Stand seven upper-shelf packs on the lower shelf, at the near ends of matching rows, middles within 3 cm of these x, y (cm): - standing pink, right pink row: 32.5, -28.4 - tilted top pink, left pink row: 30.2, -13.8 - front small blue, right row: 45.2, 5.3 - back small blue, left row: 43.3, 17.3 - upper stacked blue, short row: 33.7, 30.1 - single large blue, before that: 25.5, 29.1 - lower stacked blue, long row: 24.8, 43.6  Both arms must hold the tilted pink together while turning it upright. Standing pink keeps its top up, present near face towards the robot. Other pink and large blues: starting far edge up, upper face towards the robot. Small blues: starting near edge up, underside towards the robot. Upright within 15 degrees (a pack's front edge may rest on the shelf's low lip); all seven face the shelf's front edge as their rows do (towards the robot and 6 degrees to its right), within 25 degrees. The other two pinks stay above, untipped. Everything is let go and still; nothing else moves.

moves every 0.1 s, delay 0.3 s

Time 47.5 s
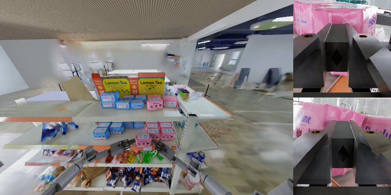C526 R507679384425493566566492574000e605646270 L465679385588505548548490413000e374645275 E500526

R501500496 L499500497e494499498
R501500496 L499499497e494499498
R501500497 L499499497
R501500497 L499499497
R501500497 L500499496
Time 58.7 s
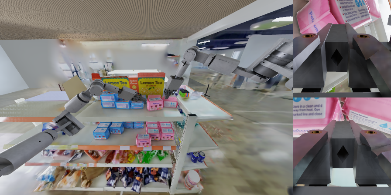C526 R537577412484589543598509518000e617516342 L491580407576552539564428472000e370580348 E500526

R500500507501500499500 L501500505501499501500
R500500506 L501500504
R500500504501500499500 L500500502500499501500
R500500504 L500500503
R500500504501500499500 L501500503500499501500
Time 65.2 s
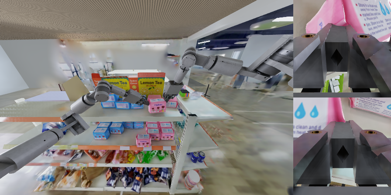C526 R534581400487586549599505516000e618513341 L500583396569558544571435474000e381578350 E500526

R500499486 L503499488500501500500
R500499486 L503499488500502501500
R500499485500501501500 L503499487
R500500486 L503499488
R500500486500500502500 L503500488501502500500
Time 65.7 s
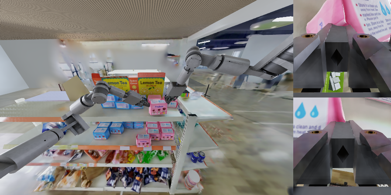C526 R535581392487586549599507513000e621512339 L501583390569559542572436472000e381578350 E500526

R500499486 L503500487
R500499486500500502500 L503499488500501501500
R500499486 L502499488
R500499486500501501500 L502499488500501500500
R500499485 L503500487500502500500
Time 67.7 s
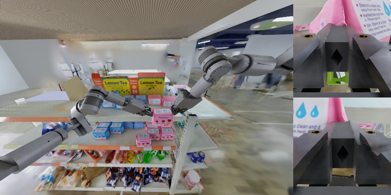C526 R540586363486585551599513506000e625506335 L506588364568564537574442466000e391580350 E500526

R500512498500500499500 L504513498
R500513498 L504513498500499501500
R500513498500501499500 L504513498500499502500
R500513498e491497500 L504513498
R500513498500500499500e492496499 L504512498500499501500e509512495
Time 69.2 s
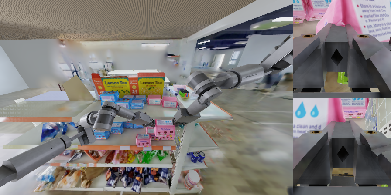C526 R547608356495586551600505500000e619508333 L513610358558571540581450470000e403591341 E500526

R499513503500500499500 L504512502500499502500
R499513503e493501501 L503513502
R499513502e494500500 L503513502500499501500
R499513503 L504512502500498502500
R499513503500500500500 L503512502
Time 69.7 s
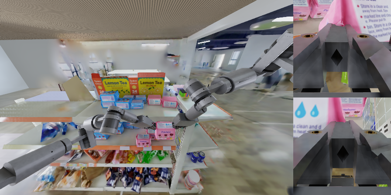C526 R548615356498586551600503500000e615510335 L514618358555573541584453472000e406595339 E500526

R499513503 L503512502500499501500
R499512503500500499500 L503512502500499502500e506508494
R499512504e493502501 L503512503e506508494
R498513505e495501501 L503512504500499501500
R498512506 L503512505
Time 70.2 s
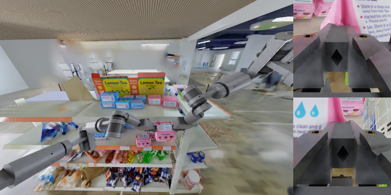C526 R549622358499586551600502499000e613512336 L515625360551575543586457474000e407597338 E500526

R498512506 L503511505500499501500
R498512507 L502511505500499502500
R499512506501499502500 L503511504
R499513506 L503512505500499501500
R498512506e497503502 L502512505500499502500
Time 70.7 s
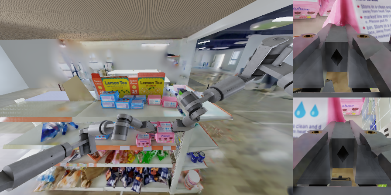C526 R550629361500586551600501499000e611515338 L515631363547576544588459475000e408600336 E500526

R498512506e496502501 L502511505500499502500
R498512506 L503511505
R498512506 L503511504500499501500
R498513506 L502512505
R498512506 L502511505500499501500
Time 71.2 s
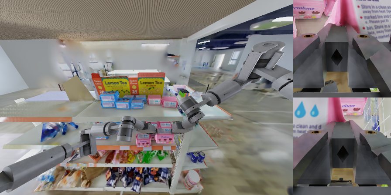C526 R550635364498586551600502500000e611518340 L516638366544578544590462477000e409601335 E500526

R498512506 L502511504500499502500
R498512505 L503511504
R498512504 L503512503501499501500
R498513503 L502513502
R498514503 L502513502500499501500
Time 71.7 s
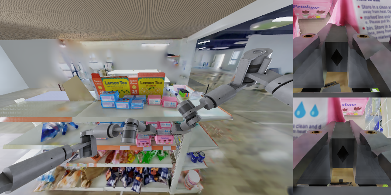C526 R551642367498586551600502500000e610523342 L516644368541579545591465479000e410603334 E500526

R498514503e495505502 L502513502e503498500
R498513502e494504501 L502512501500499501500e502498501
R498513502 L502512502500499502500
R498513503 L502512502
R498513503 L502512501500499501500
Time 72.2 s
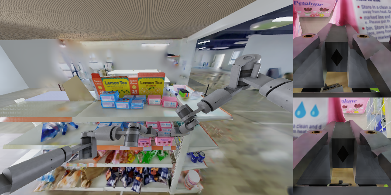C526 R548649372498586551600502500000e605527347 L514651374537580547593468480000e408603336 E500526

R498513501 L502513500
R498514500 L502513499501500501500
R497514500 L502512498501499501500
R497513499 L501513499
R498513499501500500500 L501513499500499501500e502499500
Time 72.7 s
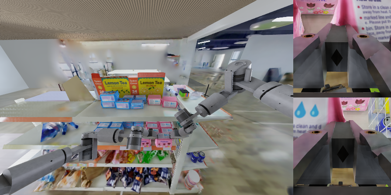C526 R551658369498586551600502500000e606533345 L516660370534581548594471482000e413605331 E500526

R498514500 L502513498e504497501
R498513500 L502512499500500501500
R498513501501500500500 L502512501
R498513503 L502512502
R498513503501500500500 L501512502501500499500
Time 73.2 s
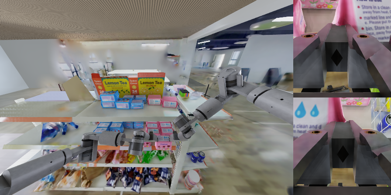C526 R551664368499585552600502500000e603539346 L516666370532581549595473483000e414606330 E500526

R498513503 L501512503
R497507502 L501508501
R498503506500501500500 L502502505
R498502510 L502501509501501499500
R498501510 L502501509
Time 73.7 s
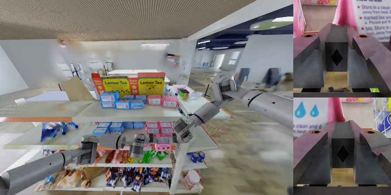C526 R551670370500585553600501499000e601544346 L516673372532581549595473483000e413608329 E500526

R498501509501500500500 L501501508e497494505
R498502508 L501501507e497494505
R498502507 L502500507
R498501507 L502500506500501499500
R498500506 L501500506
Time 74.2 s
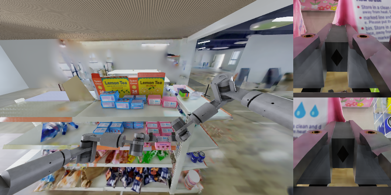C526 R551671374501584554600500499000e601545347 L516674376533580550595473482000e412607330 E500526

R498501505 L502500504
R498501505 L502500504501500499500
R498501505 L501500504
R498500504 L502500503
R498500503 L502500503
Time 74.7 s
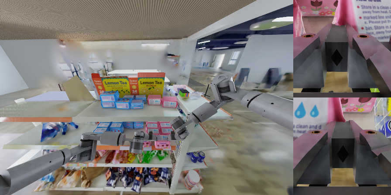C526 R551672377501584554600500499000e602545347 L516674379534580550594472481000e411606331 E500526

R498501504 L502500503500501499500
R498501504 L502500502
R498500503 L501499502
R498500503 L502499502
R498500503 L502500502
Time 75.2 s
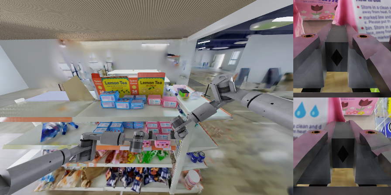C526 R551672379501584554600500499000e602546347 L516675381534579550594472481000e411606331 E500526

R498500504501500500500 L502500503
R499501504 L502500503
R498501503 L501500503
R498500502 L501499501
R498500502 L502499500
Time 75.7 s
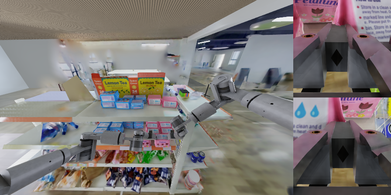C526 R551673381501584554600500498000e602546347 L516675383534579550594472481000e411606331 E500526

R498500502 L502499501
L502499501
L502499500
L502499499
L502499499
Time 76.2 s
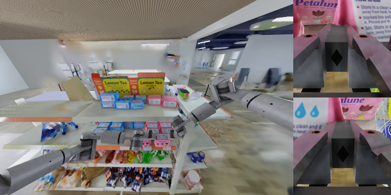C526 R551673382501584554600500499000e602546347 L516675384534579550594472481000e411606331 E500526

hold
L502499499
hold
Le497497503
Le497497503
L501498500
R498499500
L502499499
L502499499
hold
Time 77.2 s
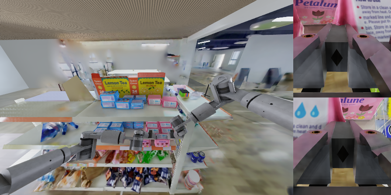C526 R551673382501584554600500498000e602547347 L516675384534579550594472481000e411605332 E500526

R498503506 L502502505
R498506511 L502506510
R499510507 L502509506
R499512503 L502512501
R498511501 L502511500
R504505500 L497504499
R510501500 L494501498
R512499501 L493500499
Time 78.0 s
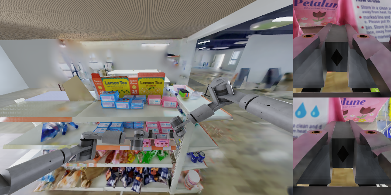C526 R552677386502583555600500498000e603549347 L517679387535579551594471481000e411606331 E500526

R508499495 L495500500
R502498488 L498500501
R501497487 L499500500
R501497487 L499500500
R501498488 L499500500
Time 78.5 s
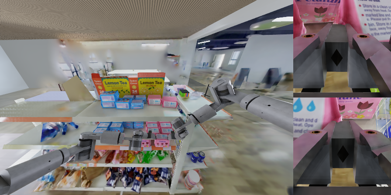C526 R551676386499584554600502499000e601548351 L513677390536579550593470479000e406605335 E500526

R501498487 L499500500
R501497487
R501497488 L499500500
R500498488 L500500500
R500498488e500504500 L502500500
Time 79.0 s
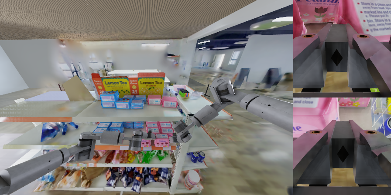C526 R552675378500584554600501498000e601548351 L513677390536579550593470479000e406605335 E500526

R500498492e501504500 L508500500
R500498496 L513500500
R500498498 L515500499
R500499498 L515500499
R500499498 L514500500
